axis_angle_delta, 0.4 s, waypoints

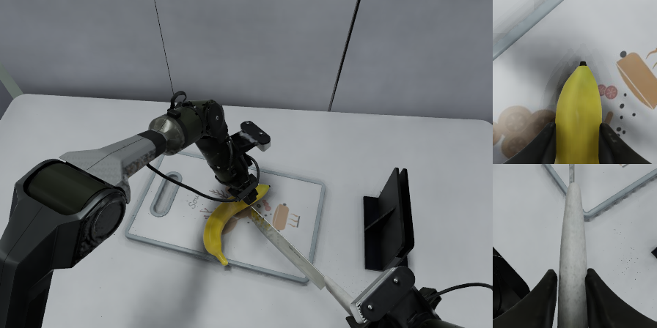R 173 -138 136, 40 40 -82, 73 -68 2, 18. L 414 50 41, -5 -34 -94, -75 -61 25, 29. Camera 18 8 710, 57 6 -82, 10 -99 0

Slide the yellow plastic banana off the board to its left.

right position: 0.4 1.0 0.0; rotation: 0.12 -0.11 -0.99 15.5; gripper: 0.0
left position: 1.2 1.4 0.9; rotation: 0.02 -0.04 1.00 20.4; gripper: 0.0
